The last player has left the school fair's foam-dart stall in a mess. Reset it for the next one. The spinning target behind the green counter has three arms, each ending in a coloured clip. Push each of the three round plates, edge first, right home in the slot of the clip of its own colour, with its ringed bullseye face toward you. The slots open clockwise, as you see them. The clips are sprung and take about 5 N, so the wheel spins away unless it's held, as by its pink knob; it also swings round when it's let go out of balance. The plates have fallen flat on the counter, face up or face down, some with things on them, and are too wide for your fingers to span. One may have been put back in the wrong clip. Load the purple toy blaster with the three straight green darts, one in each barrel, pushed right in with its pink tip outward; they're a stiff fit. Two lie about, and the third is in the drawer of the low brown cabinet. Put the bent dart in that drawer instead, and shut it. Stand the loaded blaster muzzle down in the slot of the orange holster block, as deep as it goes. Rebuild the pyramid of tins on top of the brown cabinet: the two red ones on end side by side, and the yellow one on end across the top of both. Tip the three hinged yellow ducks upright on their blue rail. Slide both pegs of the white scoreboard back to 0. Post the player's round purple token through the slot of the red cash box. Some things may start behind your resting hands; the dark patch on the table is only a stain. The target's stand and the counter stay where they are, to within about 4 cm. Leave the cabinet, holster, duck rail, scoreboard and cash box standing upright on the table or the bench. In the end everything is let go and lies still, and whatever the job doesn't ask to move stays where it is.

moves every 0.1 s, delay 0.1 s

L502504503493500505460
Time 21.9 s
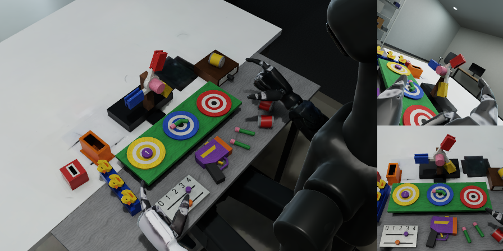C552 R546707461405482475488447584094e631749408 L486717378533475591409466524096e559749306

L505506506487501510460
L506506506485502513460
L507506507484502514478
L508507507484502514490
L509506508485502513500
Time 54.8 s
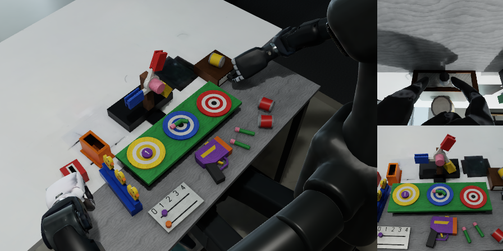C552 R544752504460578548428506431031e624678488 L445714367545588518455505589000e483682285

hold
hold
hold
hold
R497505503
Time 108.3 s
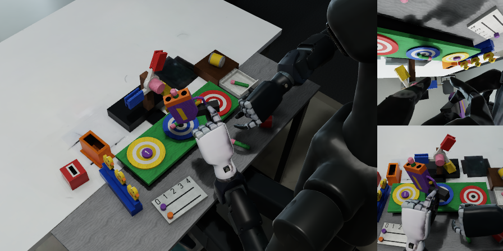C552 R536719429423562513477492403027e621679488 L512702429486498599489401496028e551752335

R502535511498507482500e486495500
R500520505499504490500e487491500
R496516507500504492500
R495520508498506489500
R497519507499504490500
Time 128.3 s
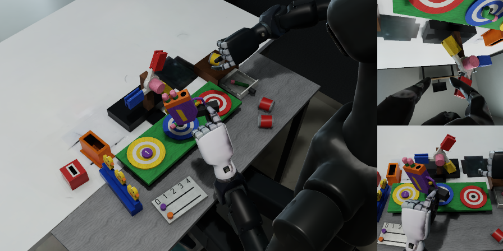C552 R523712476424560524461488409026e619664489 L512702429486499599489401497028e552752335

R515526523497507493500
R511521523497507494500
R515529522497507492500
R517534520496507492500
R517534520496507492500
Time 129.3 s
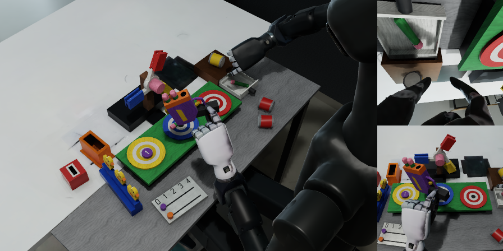C552 R538738495447579532439492421027e619669489 L512702429486499599489401497028e552752335

R508519507497503496500
R508519507498503496500e490503499
R507516505498503496500e490500499
R500507504
R495500504499501501500
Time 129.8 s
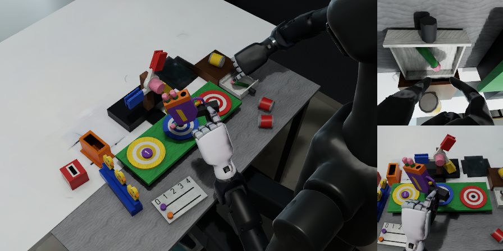C552 R543747499456584532435495425027e616671488 L512702429486499599489401497028e552752335

R500505503
R502507503499501498500
R504509502e492500499
R503508502499501498500e492500499
R498503501
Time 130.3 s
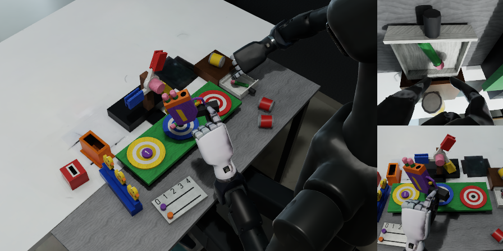C552 R543748501457585532433494426027e614672488 L512702429486499599489401497028e552752335

R495498500
R498499499
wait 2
R498503500
R497506499500499500500
R497509498500498500500
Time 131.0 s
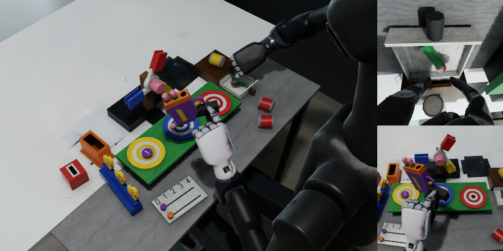C552 R544750502458585532433495426027e613672488 L512702429486499599489401497028e552752335

R498511497499497500500
R499515498
R499518498
R500519497
R500519496
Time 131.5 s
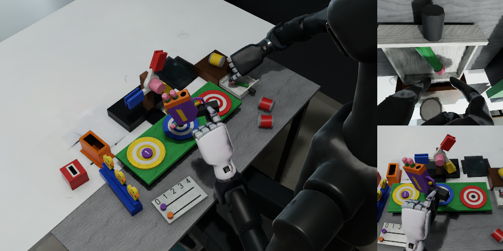C552 R541753503456584532434494425027e609676487 L512702429486499599489401497028e552752335

R501514497500499499470
R502509496500499499470
R502505497500499499491
R502505498500499499491
R502504498500499499491
R502496498
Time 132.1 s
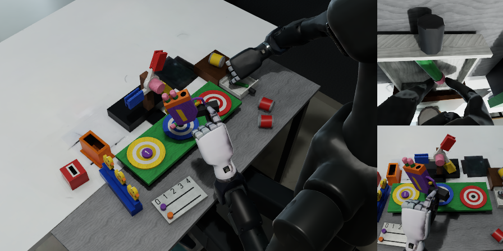C552 R541756502456584531435494424014e608679486 L512702429486499599489401497028e552752335

R501486498501500500491
R501476500506500506491
R501468504510500511491
R504466507511501512491e526476506
R506466507511501511491
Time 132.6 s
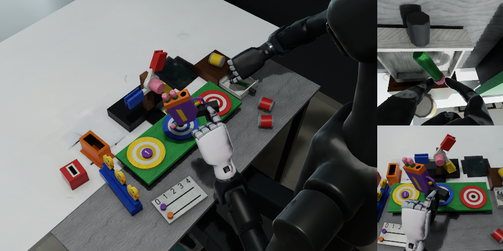C552 R540750500448578536437494423014e613674488 L512702429486499599489401497028e552752335

R504476507507501507491
R504488506503501503491
R502495506
R501497503
R501498503
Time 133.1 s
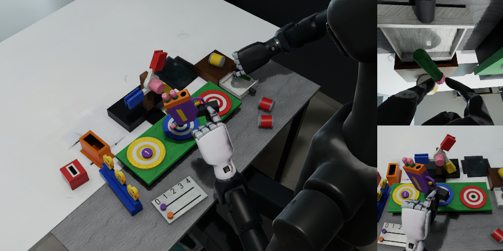C552 R541744501443570542437495423014e618669489 L512702429486499599489401497028e552752335

R500498503
R500498503
hold
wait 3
R492482488500496505491
R484464476501493511491
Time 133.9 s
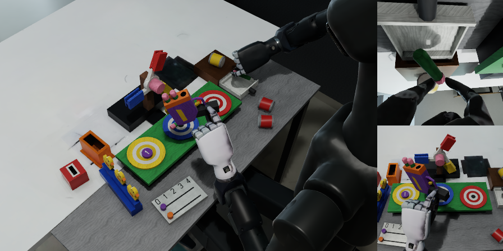C552 R541743501442570542437495422014e619669489 L512702429486499599489401497028e552752335

R480453470501490515491
R479451470501490515491
R481453470501490514491
R480453468501490514491e508498500
R479453467501490514491e507501500
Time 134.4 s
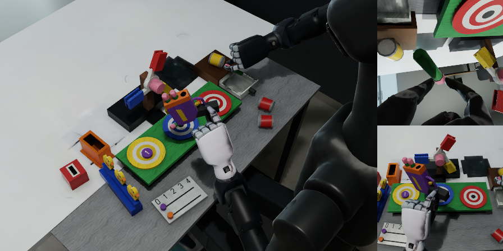C552 R530722488421552533453484413014e621663489 L512702429486499599489401497028e552752335

R484462469500492511491
R487470469501492509491
R482460467501491512491
R478454465501491513491e492503500
R478457462501491511491e490506499
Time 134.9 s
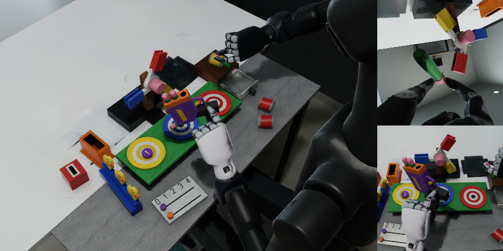C552 R521700474408531523470478407014e620662489 L512702429486499599489401497028e552752335

R480466461499492508491
R481474460500492505491
R478465458500491508491
R476457456501491510491e475502496
R476460455501492509491e472505495
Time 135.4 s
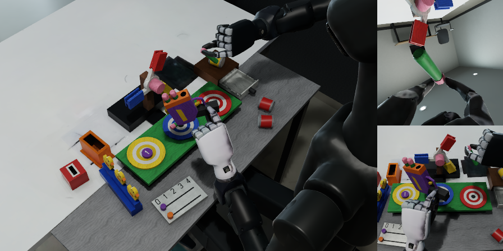C552 R510681458402515512485476404014e613662488 L512702429486499599489401497028e552752335

R478468453500492507491
R478475451500491507491
R476469449501490509491
R478470453501491509491
R481476457501492508491e466511488
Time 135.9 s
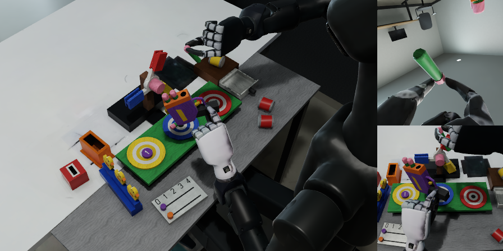C552 R500664439400500501499476403014e600662485 L512702429486499599489401497028e552752335

R483481460501493508491e468516488
R488497474499495502491
R490515472500494502491
R491514469500493507491
R491513467499492508491e475534485
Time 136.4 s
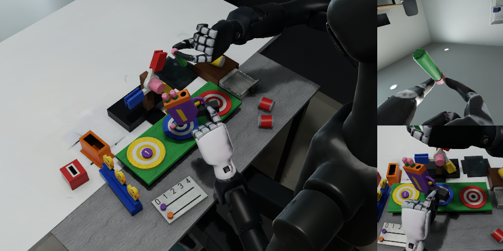C552 R493656426401486492510480403014e589666480 L512702429486499599489401497028e552752335

R494513473499494504491e481533487
R497520483498495501491
R499525489498496500491
R500522494498498500491
R500516495499498500491e498526494
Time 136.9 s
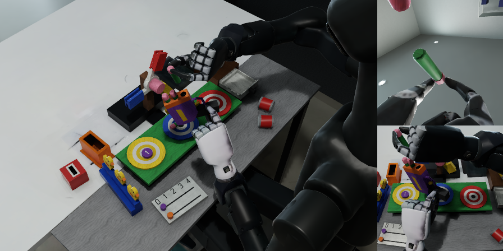C552 R491662418404478485519482404014e583676476 L512702429486499599489401497028e552752335

R501511496e498524494
R501514498498499499491
R501517498
R502514499
R502511500
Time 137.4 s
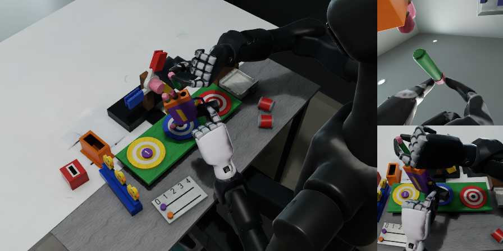C552 R491666418404477485520482404014e583684475 L512702429486499599489401497028e552752335

R502510501e502516497
R501507500e501514497
R500507499498499498491
R500507497
R501504498
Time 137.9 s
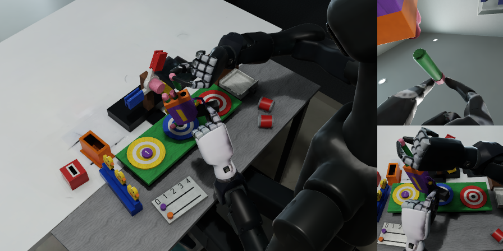C552 R492667419404476485520482404014e583687474 L512702429486499599489401497028e552752335

R501503498
R501503498
R500503498
R500502499
hold
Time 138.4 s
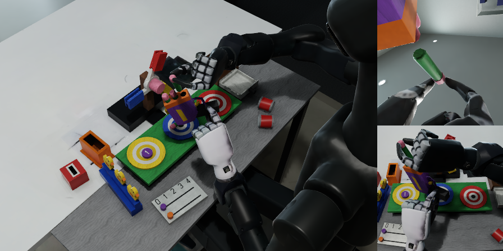C552 R492668418404476484520481404014e583687474 L512702429486499599489401497028e552752335

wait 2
R501502501498501498491
R501504502497501497491
R502505503496502497491
R502506504495503496491
R503506505495502496491
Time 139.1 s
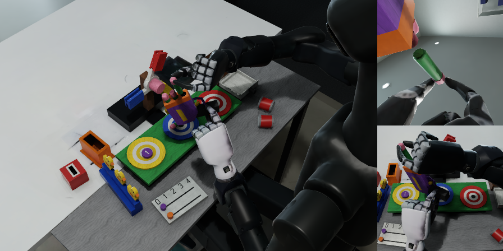C552 R492669418403479485520478405014e584689474 L512702429486499599489401497028e552752335

R503506505496502496491
R501504505498502498491e505510499
R501501503e503508498
hold
R500502499
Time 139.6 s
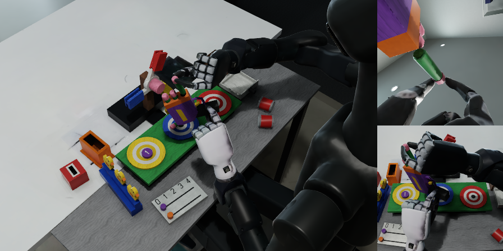C552 R493671420402482489516471406014e586692474 L512702429486499599489401497028e552752335

hold
hold
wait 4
R499502501
R499503503
R500504503
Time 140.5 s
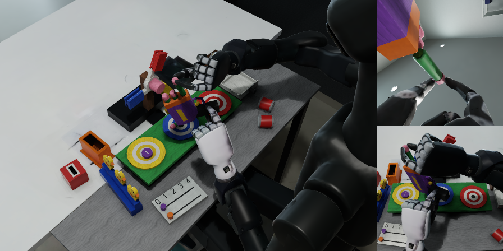C552 R493671420402482489516472405014e586693474 L512702429486499599489401497028e552752335

R500504504
R500504504
R500505505
R500505505
R500505505
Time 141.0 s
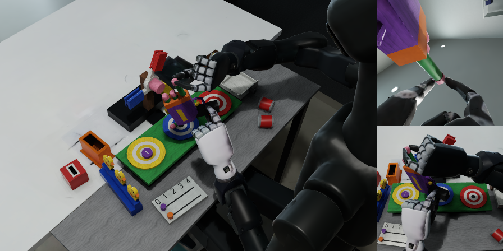C552 R493673421402483489516472405014e587694474 L512702429486499599489401497028e552752335

R501505503502508501491
R502507503505516502491
R505507500500503500491
R506509500495487498491e499509495
R503511502494481496491e491506492
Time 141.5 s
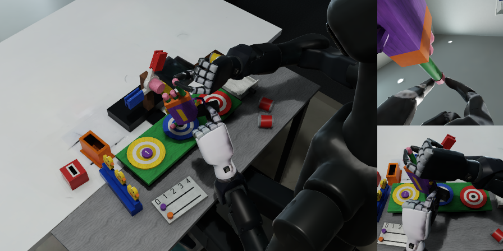C552 R494674422402480495510474404014e589696474 L512703429487499599489401497028e552752335

R500512501493481496491
R498506501496493498491
R497504499501504499491
R499502499503509501491
R503503500504509502491
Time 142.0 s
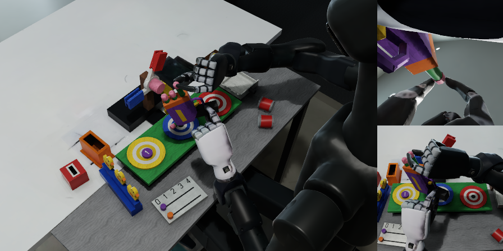C552 R494677422403483483521469408014e586697472 L511703429485499599488401497028e552752335

R503504500502505501491 L502499500
R503503500
R501503501
R501503500
R501503500
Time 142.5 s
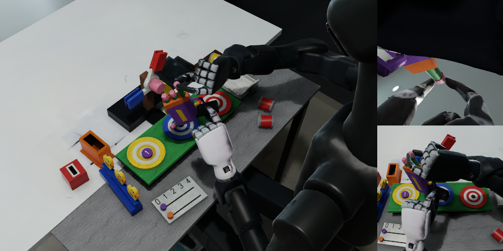C552 R494677422402482489516471406014e588698473 L512703429486499599488401497028e552752335

R501503500
R501503500
R500503500
R500502500
R500502500
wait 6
R501502500503508501491
R503505500506516502491
R506507500501503500491
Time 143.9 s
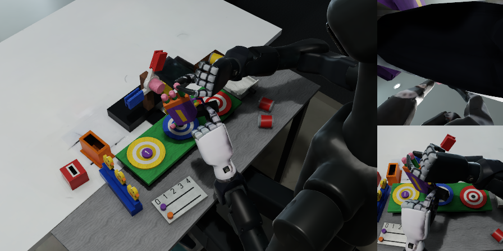C552 R494678422402482493512473405014e589699473 L511703429486499599488401497028e552752335

R507509500495487498491
R503511501493481497491e491504493
R500509502493482497491e486502491 L499502501
R498505499495489498491 L498501500
R498504498500500499491 L498500499
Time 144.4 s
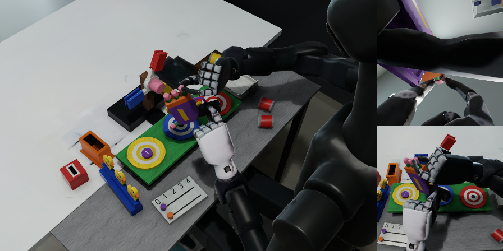C552 R497682423404482480525467409014e589700472 L512703429487499599488401498028e552752334

R500503496503506501491 L499498499
R502502497504509502491
R503502499503509501491
R504504499502505501491
R504505500
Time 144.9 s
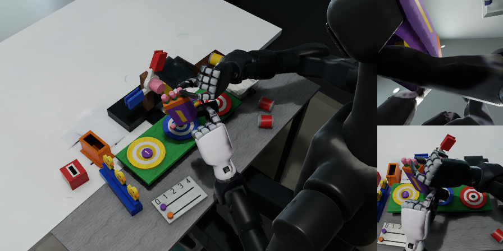C552 R496683422402482489516470406014e591702472 L511703429486499599488401497028e552752334

R503505500
R503506500
R503506499
R502505499
R502505498
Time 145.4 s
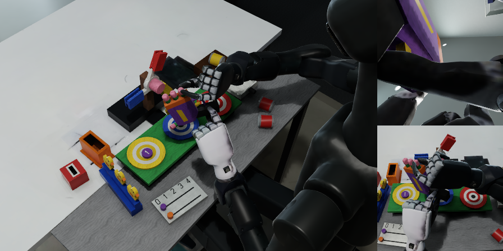C552 R496683423402481491514470406014e592703472 L512703429486499599488401498028e552752334

R502504498
R501505498
R501504498
R501504498
R501504498
R501504498
R501504498
R501504498
R501504497
R501504498
R501504498500499499524
R501504498500499499524
R501504498501499499514
R499503500500500499505
R499503500
